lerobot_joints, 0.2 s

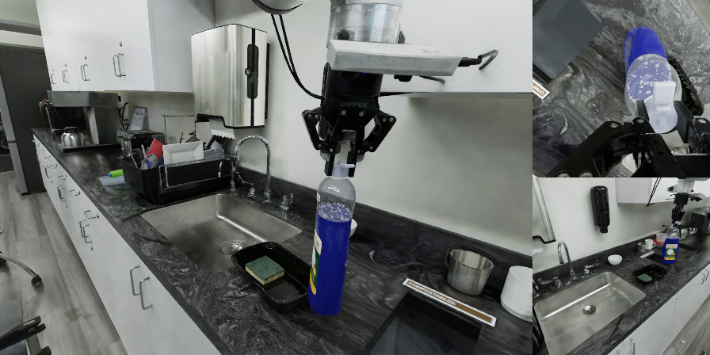R joints -31 18 6 -91 4 110 -74, 607 -261 335, 8 9 -99, -73 68 1, 30. Camera 231 -472 437, 68 68 -28, 72 -70 3
{"j1.pos": -30.7, "j2.pos": 17.6, "j3.pos": 6.2, "j4.pos": -90.9, "j5.pos": 4.2, "j6.pos": 109.8, "j7.pos": -73.8, "grip.pos": 34}

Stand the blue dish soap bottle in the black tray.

{"j1.pos": -27.4, "j2.pos": 14.7, "j3.pos": 6.1, "j4.pos": -94.8, "j5.pos": 4.0, "j6.pos": 112.4, "j7.pos": -62.0, "grip.pos": 0}
